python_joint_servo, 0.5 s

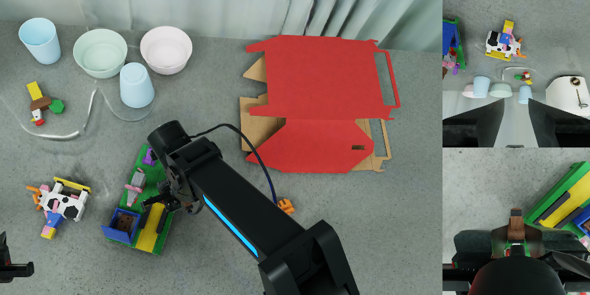R joints 32 138 106 -49 1 9, 413 7 53, 11 7 -99, -40 92 2, 22. L joints 13 58 32 -18 10 8, 297 291 210, 70 -1 -71, 1 100 -1, 30. Camera 168 6 853, 40 -9 -91, -2 -100 8
right.servo_j([0.565, 2.412, 1.852, -0.849, 0.023, 0.161])
right.gripper.move(0.022)
left.servo_j([0.223, 1.013, 0.562, -0.315, 0.176, 0.147])
left.gripper.move(0.030)

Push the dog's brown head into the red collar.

right.servo_j([0.554, 2.433, 1.893, -0.843, 0.048, 0.159])
right.gripper.move(0.010)
left.gripper.move(0.031)
